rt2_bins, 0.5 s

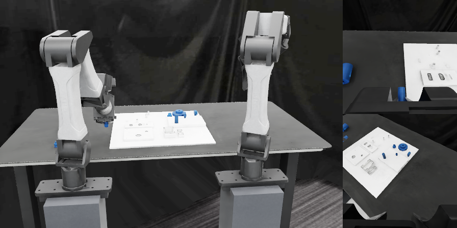R 299 -330 207, 56 44 -70, 62 -79 0, 49. L 384 193 59, 89 2 -46, 2 -100 1, 12. Camera -843 66 496, 94 -9 -32, -10 -100 0

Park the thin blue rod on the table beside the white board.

0 128 128 128 128 128 128 87 126 167 81 130 163 142 255
